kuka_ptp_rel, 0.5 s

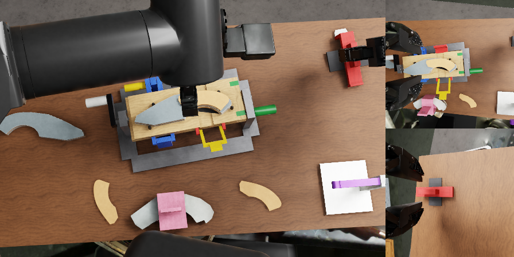R joints -133 -42 170 -95 44 -21 6, 501 -376 312, 32 4 -95, -12 99 0, 48. L joints 62 172 73 -93 78 74 -37, 405 -4 442, -5 0 -100, -100 -3 5, 50. Camera 163 0 1266, 20 -1 -98, -6 -100 0

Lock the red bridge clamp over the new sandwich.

R: PTP_REL {A1 3.36, A2 1.00, A3 -0.91, A4 2.29, A5 -0.22, A6 1.25, A7 -0.77}
R: GRIP(36.5)
L: GRIP(49.4)
